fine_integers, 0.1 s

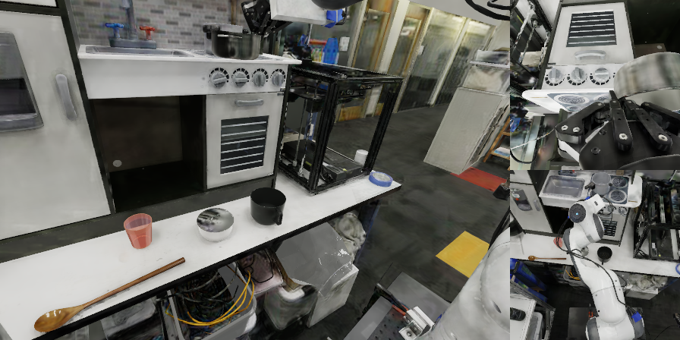R 616 103 578, 70 -17 -70, 24 97 0, 6. Camera 91 537 585, 66 -58 -48, -63 -77 8
61625,10296,57843,2813,23279,-1198,576

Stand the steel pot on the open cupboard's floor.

61810,14745,50885,2258,23400,-1299,14
